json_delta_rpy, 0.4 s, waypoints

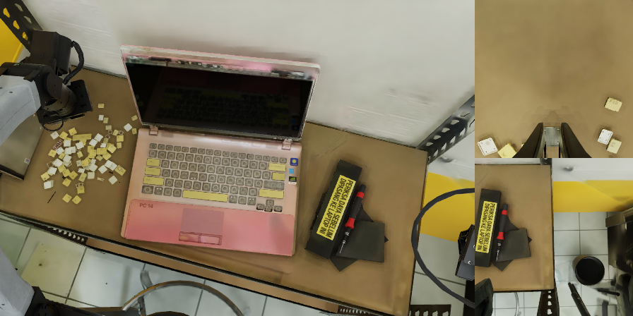R 280 -356 311, 47 -2 -88, 0 -100 2, 98. L 417 403 40, 21 17 -96, 54 -84 -3, 13. Camera 123 -36 895, 31 8 -95, 25 -97 0

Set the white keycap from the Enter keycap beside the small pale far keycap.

{"right": {"position": {"x": 0.0, "y": 0.0, "z": 0.1}}, "left": {"position": {"x": 15.2, "y": -0.6, "z": -12.0}, "rotation": {"roll": -1.6, "pitch": -0.3, "yaw": -2.5}, "grip": 0.08}}
